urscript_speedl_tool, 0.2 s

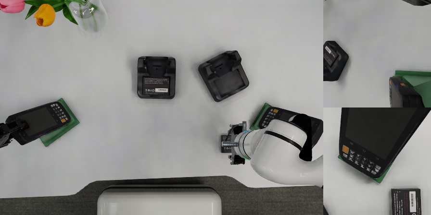R 180 821 -9, 0 100 -1, 0 -1 -100, 57. L -317 737 23, 49 80 35, -65 60 -47, 32. Camera 878, 0 99 10, 100 0 0

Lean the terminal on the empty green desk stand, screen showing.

speedl(in_tool([0.009, 0.001, 0.031, 0.00, 0.00, 0.00]), a=5) # right
rq_move(19) # right
speedl(in_tool([0.000, 0.000, 0.000, 0.00, 0.00, 0.00]), a=5) # left
rq_move(27) # left
